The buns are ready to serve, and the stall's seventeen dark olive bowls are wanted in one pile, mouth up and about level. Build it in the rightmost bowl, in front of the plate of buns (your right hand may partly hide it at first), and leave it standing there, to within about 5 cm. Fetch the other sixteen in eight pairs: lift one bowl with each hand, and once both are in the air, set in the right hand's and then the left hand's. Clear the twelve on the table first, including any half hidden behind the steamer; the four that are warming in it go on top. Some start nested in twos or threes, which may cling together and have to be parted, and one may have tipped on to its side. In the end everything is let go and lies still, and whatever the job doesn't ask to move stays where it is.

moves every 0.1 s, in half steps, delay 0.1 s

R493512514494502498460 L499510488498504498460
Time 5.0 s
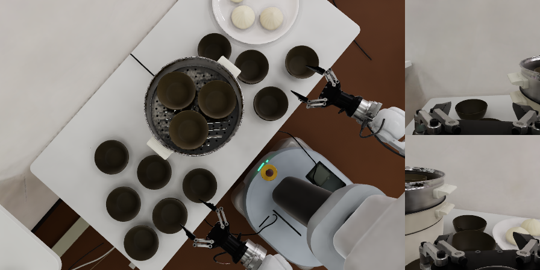C586 R575757312417521551551492586090e704723218 L490749209421514559561509579090e610717101

R488522527486502495460 L497520476496508498460
R479528543471506490460e481526555 L496530462488522495460e448450433
R477534555457512485466e466536570 L497536458481534491468e427432413
R469522556457514485478 L493534451474542494480
R466518560457516487489 L495536450472548494490
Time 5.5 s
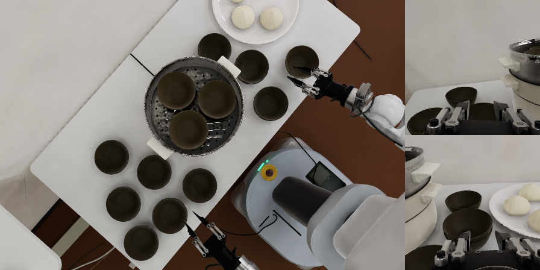C586 R572769321425547547558512580031e698729228 L491756202438526574578512561030e598706089

R469510556470512492500e440536568 L491538447470550494500
R471508550486510497500e468516568 L489536447470548496500
R486510527496502498500 L491538447472548500500
R494502508 L491540445472548502500
L487540445474542502500
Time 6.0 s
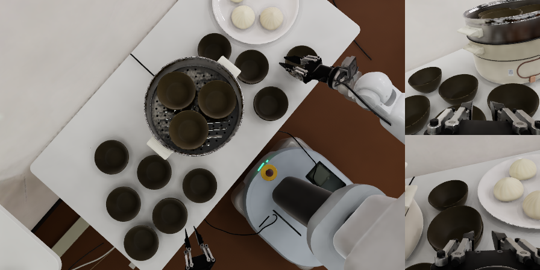C586 R567772330430557544564521574029e690735240 L491765191478548585597520514028e575690078

Re528482538 L487536449478538503500
Re535476546 L491532457486526503500
R504504498 L488526463490514503500
L497518478494504500500
Re513490521 L496506492
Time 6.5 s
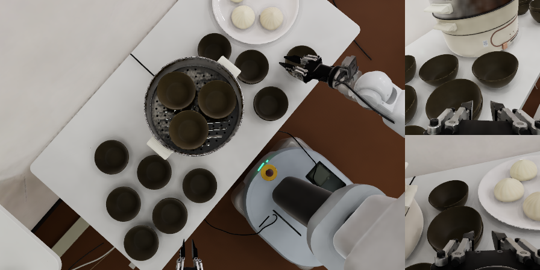C586 R567772330430557544564521574029e693732244 L489772182494557582597522491028e561683078

Re513490521
hold
hold
hold
hold
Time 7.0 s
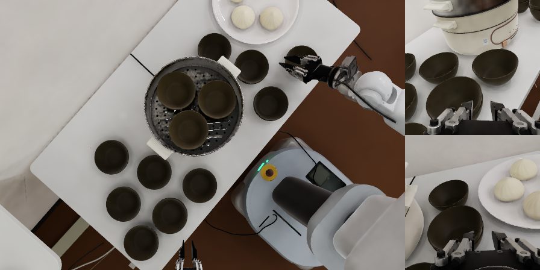C586 R567772330430557544564521574029e694732246 L489772182494558582597522492028e561683078

hold
hold
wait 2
R487512509 L499512516
R475522518 L498522530
R454540531e469506554 L499538554502502500500
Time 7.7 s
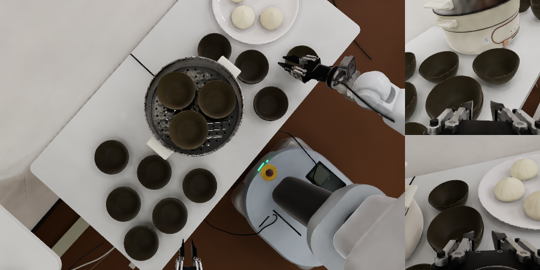C586 R565774331430557544564521574029e692732249 L489774184494558582597522492028e559686080

R438548538e456508565 L496550570
R448546539 L498546562
R456534533 L497534550
R469522520 L496522532
R477514511e488494529 L499514522
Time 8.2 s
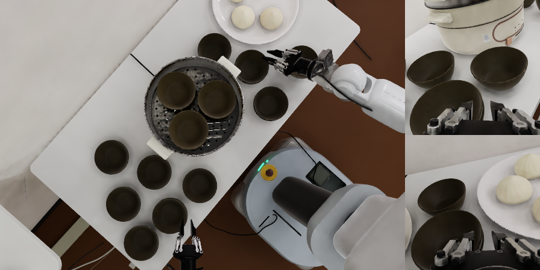C586 R554784339430557544564521574029e684734259 L488784197495557582597522491028e552693085

R486508507500500502471e500490530 L497508512502500502472
R496506508500500500471 L500504508502500502472
R500504506500500498482 L500502504500500500483
hold
R500488502 L500486502
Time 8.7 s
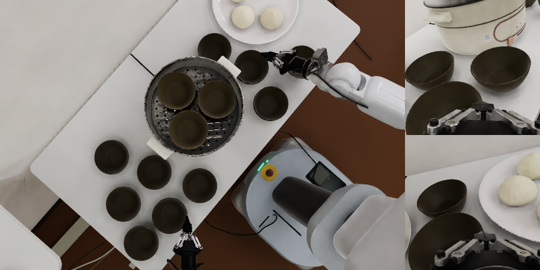C586 R552785339430556544564522574003e683733263 L488785199494557582597522492003e552695085

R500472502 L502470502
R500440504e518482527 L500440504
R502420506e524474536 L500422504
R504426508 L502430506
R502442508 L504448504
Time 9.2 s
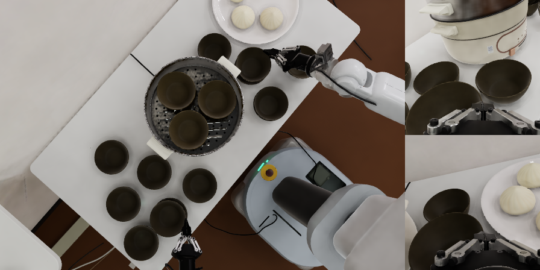C586 R552773339430557543564522574003e686730267 L488772199494557582597522492000e552689083

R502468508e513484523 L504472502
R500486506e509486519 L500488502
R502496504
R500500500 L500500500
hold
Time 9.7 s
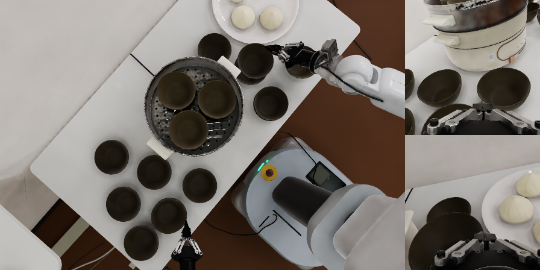C586 R553769340430557544564521574003e687728270 L488769199494557582597522492000e551686082

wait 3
L484500493500500498528
L467502484500498496528
L428504468499494488521
L405508454497490478505
L385508445495488476500
L389510445496488474500
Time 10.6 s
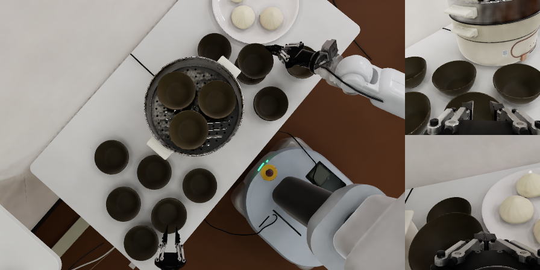C586 R553769340430557544564521574003e687728270 L472769191500557582600507496027e543686086

L412508457495492484500
L436506468496494496500
L471504484
L490502495
hold
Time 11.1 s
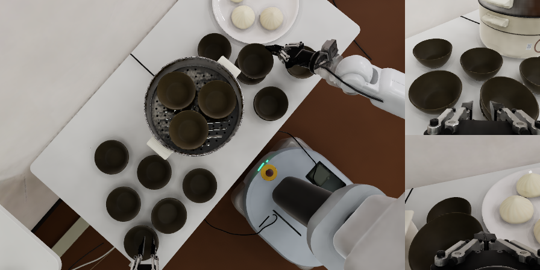C586 R553769340430557544564521574003e687728270 L459770185500559581600500500027e535689091

hold
L501514514
L502524528502500498500
L503538548
L500546562502500498500
L500540558
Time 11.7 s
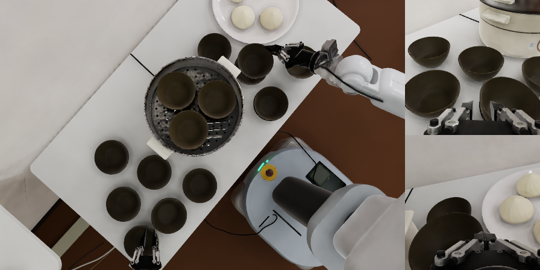C586 R553769340430557544564521574003e687728270 L459777193501559581600499499027e535695095

L499530546
L498520528
L501512520
L497508510500500500473
L500506508500500500473
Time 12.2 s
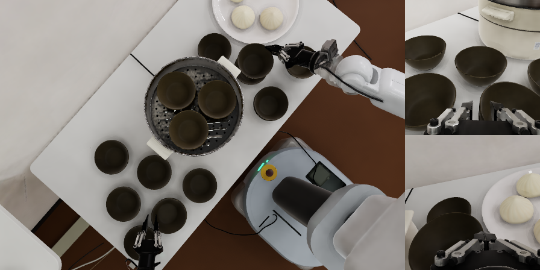C586 R553769340430557544564521574003e687728270 L459782201501558581600498499016e534702100

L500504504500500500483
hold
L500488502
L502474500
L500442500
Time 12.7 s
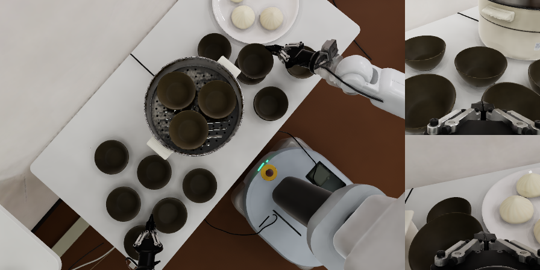C586 R553769340430557544564521574003e687728270 L459780201502558581600498499003e533701100

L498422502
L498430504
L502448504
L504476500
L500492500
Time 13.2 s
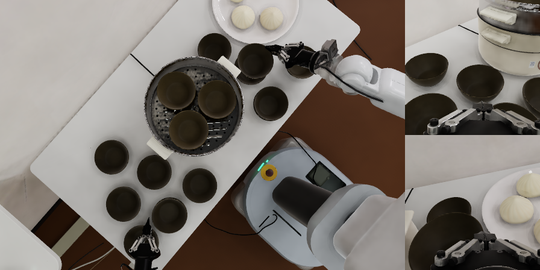C586 R553769340430557544564521574003e687728270 L459766201501558581600498499000e533694096

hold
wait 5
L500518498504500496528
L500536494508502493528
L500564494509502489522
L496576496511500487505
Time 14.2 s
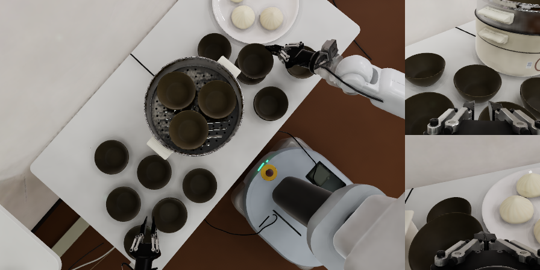C586 R553769340430557544564521574003e687728270 L460773201506554584600494497027e533699099

L498568502507498490500
L496556502
L496526504500500502472
L500514500500500500472
L500504500500500500483
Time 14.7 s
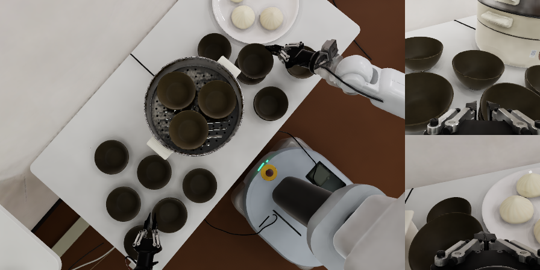C586 R553769340430557544564521574003e687728270 L459784201507551586599490498003e533708105

hold
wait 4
L500492500
L500484500
L500462498
L496446498
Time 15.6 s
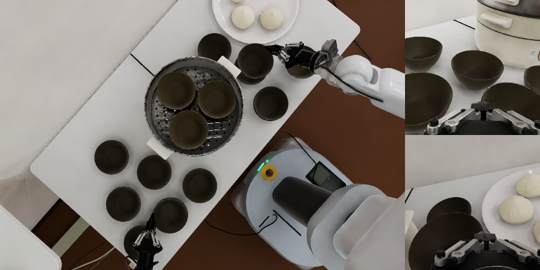C586 R553769340430557544564521574003e687728270 L460781201507551586599490498003e533706104

L496436500
L500436502
L500448502
L500464502
L500482500
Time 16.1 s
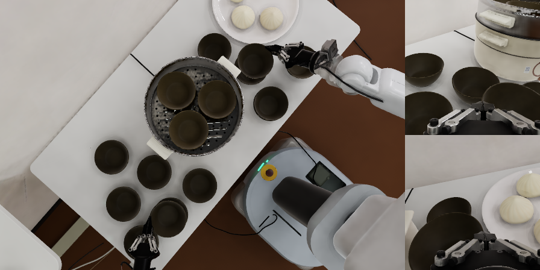C586 R553769340430557544564521574003e687728270 L460769201507551586599490498003e533700099

L500490500
L498494500
L498494500
L498494500
L498494500
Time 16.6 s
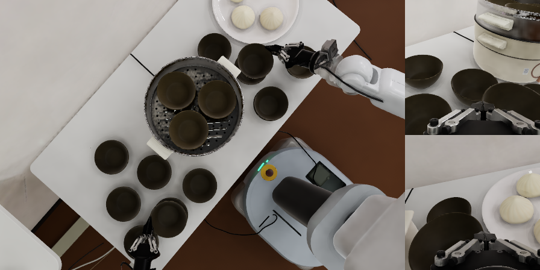C586 R553769340430557544564521574003e687728270 L460768201507551586599490498003e533699099

L498496500
hold
hold
R518496503 L513494509
R534490504 L529490520
R570482508500504500498e569450512 L561484544
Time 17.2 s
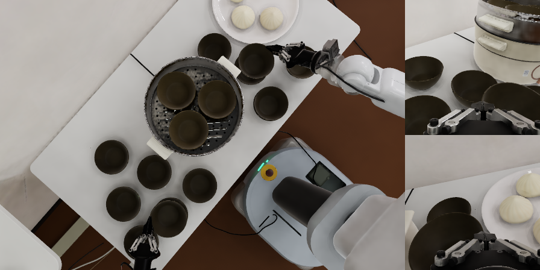C586 R555768340430557544564522574003e692725269 L462767203507551586599490498003e534698097

R596476508498508500498e592430510 L584480561
R626480510500510496498 L606482575500502498497
R634480508500514496498 L613486579
R634496504498514496498 L621488584500502496497
R632508502498514498498e585424455 L621492584
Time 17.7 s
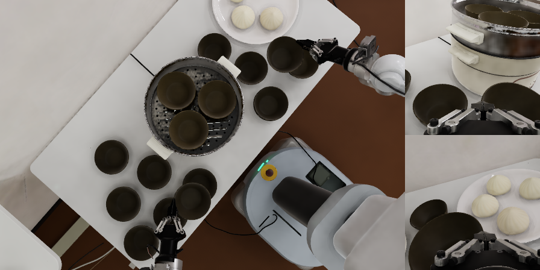C586 R582762343434556550571524566003e710712265 L485764220506552585599489500003e540698093

R604534498496512498498e558446462 L621492584500502496497
R574552497496508496498 L621494582
R540572498 L619492583502500496497
R520586499 L617492585
R508580495 L613490591502502496497
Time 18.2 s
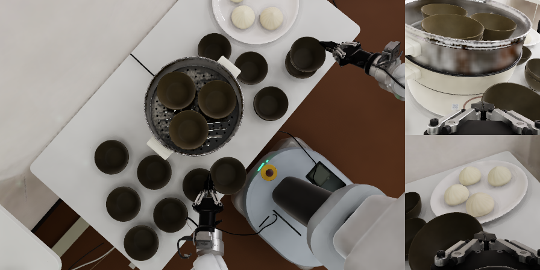C586 R598774344438556554575524561003e719705258 L513764240506553584599486502003e547708097

R502564496 L608488597500502496497
R500542498 L600486602500502496497
R500528498 L598484606e493566578
R500514500 L587486612502504496497e483560589
R500510500 L585490613500506496497
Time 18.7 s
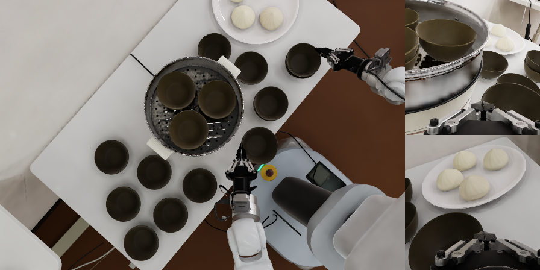C586 R598784343438557554575525561003e717709257 L536763265508554584599483501003e548725114

R500506500500500500526 L577492617500504496497
R500504498500500500526 L573494617500504496497
R508494493500500500521 L567496618500506496497
R517486485500500500506 L563500620498508500497e434502628
R541470478 L557500614498508500497e450498625
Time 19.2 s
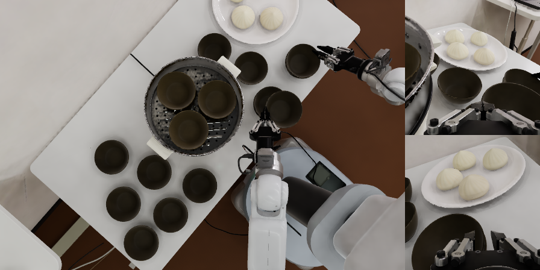C586 R600782342438556554575525561027e719706256 L554762294513555583598479498003e542735141

R562458474 L554498605498508500497
R575462481 L537500576
R581468487e543438459 L525500552
R568482494e530456466 L511502525e472482528
R550492497 L505500510e461474514
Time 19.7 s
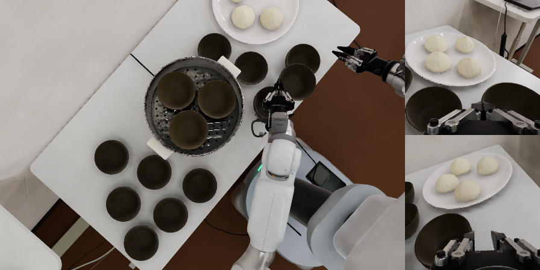C586 R615773339437556554575525561027e727695249 L563761312517555582597477495003e536734162

R524500497
R508500498
hold
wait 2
L509498519500502498497
L518496535
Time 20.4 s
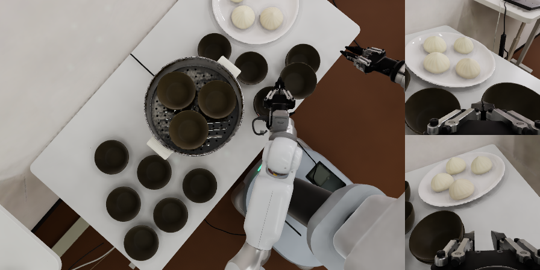C586 R618773339438557554575525561027e729692247 L563762313516555582598478495003e532731167

L538496568500506498497e491484580
L552500593498506498497e493474608
L545516591498506500497
L539534577
L518566541
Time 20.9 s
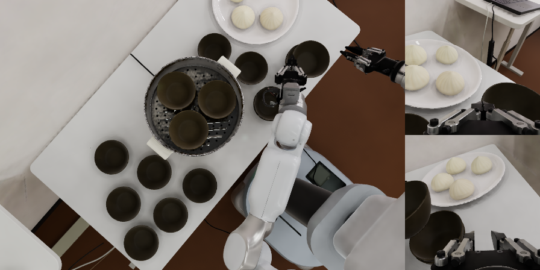C586 R618773339438557554575525561027e729692247 L574763333521555581597476491003e533728184

L509580517498502500497e490484525
L498584500e479480513
L492572498
L496548498
L502532498
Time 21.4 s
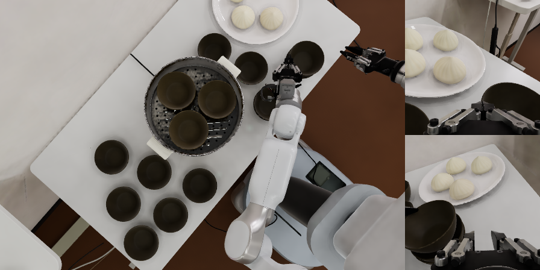C586 R618773339438557554575525561027e729692247 L574780335521556580597476490003e533726189

L506514500e491490509
L504510500e487486509
L498504500500500502525
L496504498500500500525
R492500502 L495492486500500500519
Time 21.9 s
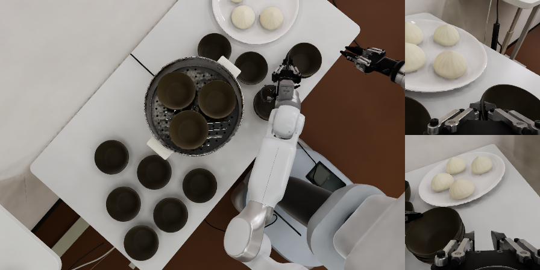C586 R618773339438557554575525561027e729693247 L575781335522555581597476490023e531725188

R484500501 L492480473498500500505
R466498502 L477470445500500502500e455484451
R450498503 L467464422504500504500e445480424
R430494506502496500500 L452478399505500508500
R417492507502492500500 L453488389505500508500
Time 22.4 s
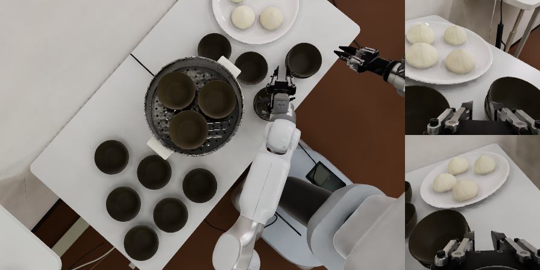C586 R610774339438557554576524561027e725697252 L566775320519555582598480491027e522721175

R409490510502492502500 L449502383504500508500
R409492514504492502500 L449502385504500508500
R407494514504492500500 L449500385502500508500
R409494514504492500500 L451500383502500508500e489466379
R407492514502492502500 L449498385501500510500e497460380
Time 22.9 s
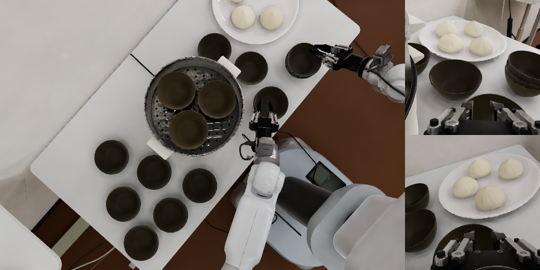C586 R588773341434556550571524567027e715708262 L550776290513554583599489491027e514712146

R407496514502494500500 L447498383501500510500
R407498514504492500500 L443494386501500510500
R405498512502492502500 L443500386499500510500
R407502514500492500500 L445504386499500510500
R405502514502492500500 L443504384499500510500e518428409
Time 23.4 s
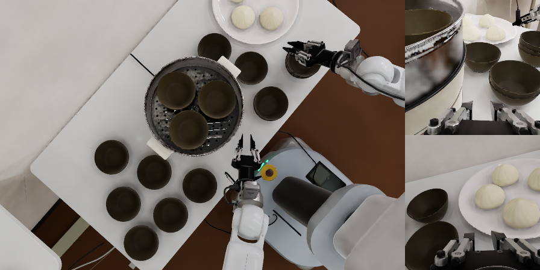C586 R566774343431557545566523572027e699718272 L534775261507553584600499492027e514696119

R407502514502492500500 L441506384497500510500e523426417
R407506510500492500500 L437504386497498510500
R409504510500494500500e427514542 L437502388497500510500
R411504509500494500500e429506544 L439506386497500510500
R427502512 L435508384495498512500
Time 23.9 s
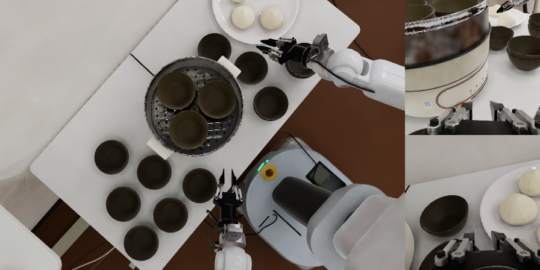C586 R544776345429558541562522576027e682725279 L518775233502554584599509492027e518677102

R439502510502496500500 L437510380495500510500
R458504505 L435506382495500510500
R470504504 L433510380493498512500
R486504501e491488521 L435508382495500512500
R494502500e501484524 L435510382495500510500
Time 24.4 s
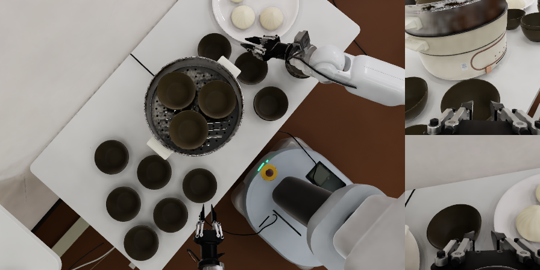C586 R534776346428557540560523577027e673726283 L502775204497555583598518491027e522660095

R504502506 L435510386496498508500
R504500508 L442510394496500506500
R504502504 L457508421
R504502504 L467506444
R504502504e503488514 L486504473
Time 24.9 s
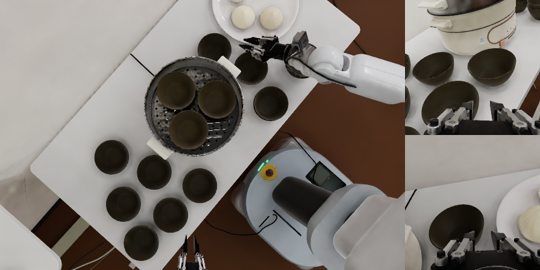C586 R534776346428557540560522577027e673724286 L490776183495556582597522491027e524653094

Re503488514 L497504488
R502500504
hold
hold
hold
hold
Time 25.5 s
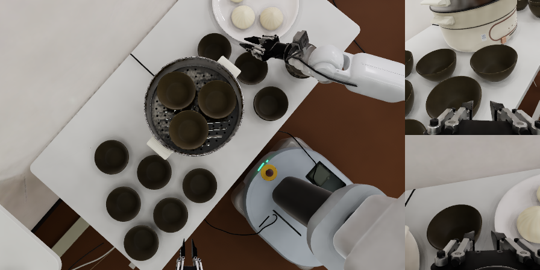C586 R535776347428557540560521577027e673723287 L489776182495557582597522491027e524653094

hold
hold
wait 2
R488512507 L497512516
R475522515 L496522530
R450536523 L496536558
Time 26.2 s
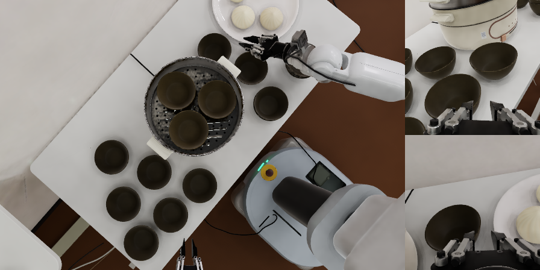C586 R533779349429557540561521577027e669723288 L490779184495558582597521491027e524656094

R432546530 L493546574
R436542528 L494540570
R447532519 L493530554
R463520512 L492520532
R474512504 L495510524
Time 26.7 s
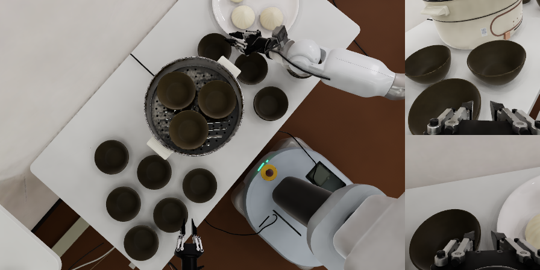C586 R521788356429557540561521577027e656725289 L489788197495557582597521491027e521668097

R484506501500500500473 L493506514500500502472
R488504497500500500473 L495502512500500502472
R492502496500500500483 L498500508500500500483
R494502496 L500498506
R496502496 L500498506
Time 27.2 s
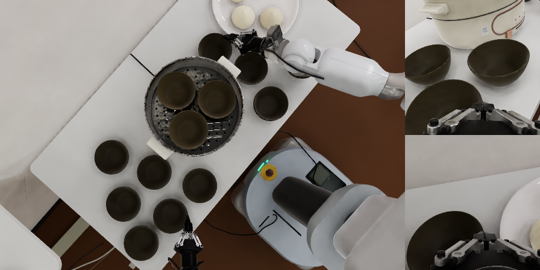C586 R519789356429557541561521576003e653725289 L488789199494558581597522491003e520669098

R496502496 L500498506
R496486496 L500484506
R498472496 L500470504
R498440502 L496442502
R501418512 L498422502
R499422514 L498428504
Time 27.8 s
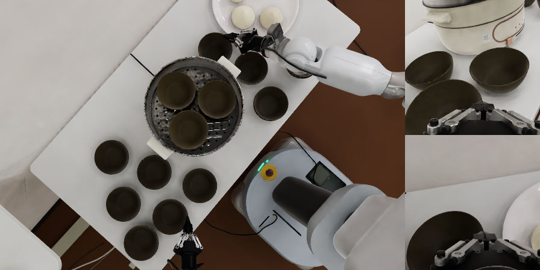C586 R519781356430559540561521576003e654724290 L488779199494558581597521491003e521664096

R499438516e515476525 L502448504
R502468508e511482521 L502474504
R502484506 L500490502
R500494500
R498496500
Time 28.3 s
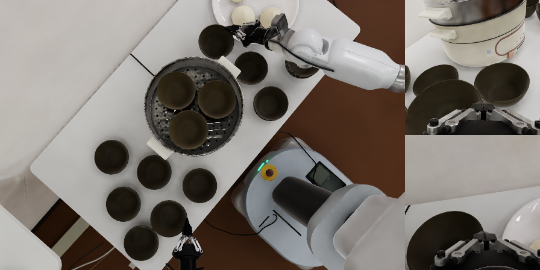C586 R520773358429558541561521577003e659720294 L488773199495558582597522491003e523657094

R498496500
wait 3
R518494507 L509494509
R535490514 L521490515
R579486521500504500498 L548484533502504500497
R609480521500506498498 L565480544
R636478508500508496498e622456501 L589478556500510498497
R645474493500510496498e634444496 L600476562500516498497
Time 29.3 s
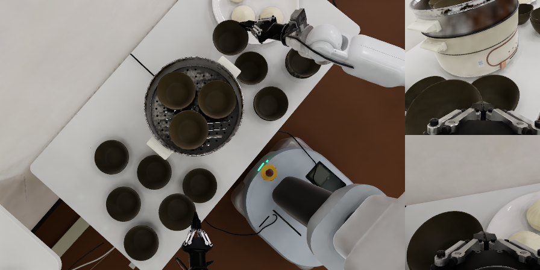C586 R538768360430557542563523574003e674715293 L500770207497558581597522488003e523657094

R648474477500510496498 L600474566500518500497
R644476469500508496498 L602476568502518500497
R645482461500508494498 L604480568502518500497
R645484459500508494498 L604482568502518498497
R643492455498506494498 L602482570502520498497
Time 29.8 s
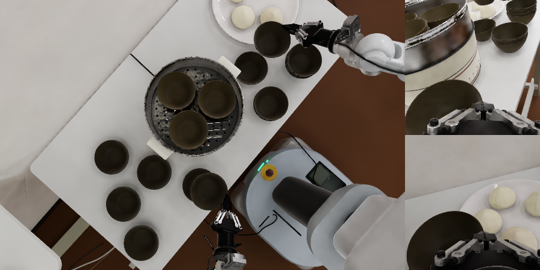C586 R571759352433557548569524568003e703695291 L525765223509558581594522473003e522663096

R645500453498506492498 L602484568500520500497
R621518457499504490498e546352505 L598484572502518500497
R597538456499498488498e531412490 L595484578502518498497
R562566470496500494498 L589484584502518500497e492598538
R537590480496500494498 L583482587502520500497e495606548
